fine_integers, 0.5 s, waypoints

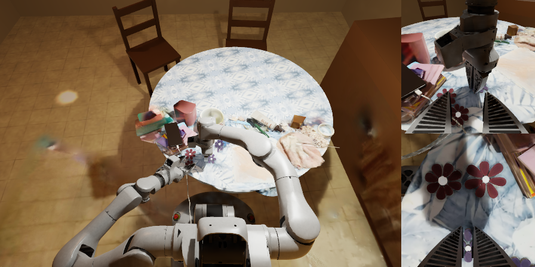R 522 51 15, 0 0 -100, 100 -1 0, 16. L 437 138 143, 67 -47 -58, -57 -82 0, 59. Camera -122 35 1264, 54 3 -84, 2 -100 -3
52201,5096,1507,-22298,-22075,-27,1628,43673,13835,14268,24508,-7730,12678,5915

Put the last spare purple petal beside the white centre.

51428,3883,5777,-22278,-22079,9,5646,43663,13843,14244,24517,-7730,12662,6046
